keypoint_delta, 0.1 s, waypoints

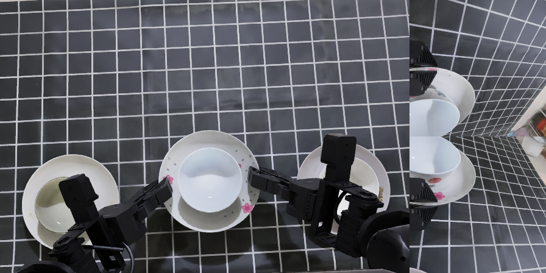R 98 973 116, -58 73 37, 81 57 14, 6. L -79 973 93, 45 73 51, 82 -57 8, 7. Camera 1040, 0 98 19, 100 0 0

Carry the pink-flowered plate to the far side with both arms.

R498492548502503500491496499 L499491549490505502502497503
